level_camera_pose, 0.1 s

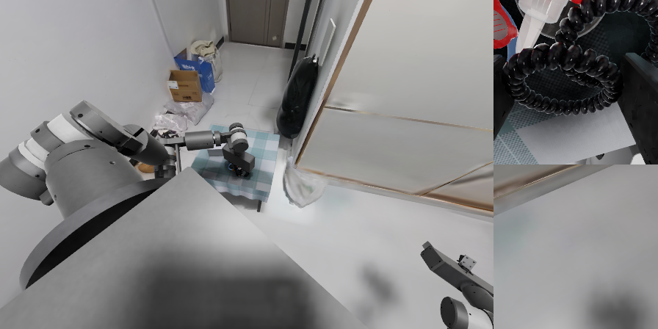R 672 652 63, 52 65 55, 72 -1 -69, 86. L -38 763 477, 1 100 0, 83 0 -55, 49. Base. Head 42 56. Camera 792, 0 83 56, 100 0 0
R668663266552565555572499431086 L491691369501600500583500445049 B500500500 E500500

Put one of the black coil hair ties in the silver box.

R668663266552565555573499431086 L491688369500600500583500444043
